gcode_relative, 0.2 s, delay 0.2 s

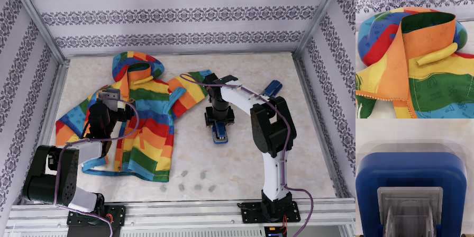R 342 -154 30, -6 -4 -100, 7 -100 4, 56. L 407 237 134, 94 -18 -28, -19 -98 0, 86. Camera -150 8 953, 49 1 -87, -2 -100 -1

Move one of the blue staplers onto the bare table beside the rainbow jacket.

T1 G91 G1 X-0.2 Y-1.3 Z0.1 A0.0 B0.0 C-1.0 S40.1
T2 G91 G1 X1.5 Y-5.3 Z-0.5 A0.0 B0.2 C-1.2 S85.3
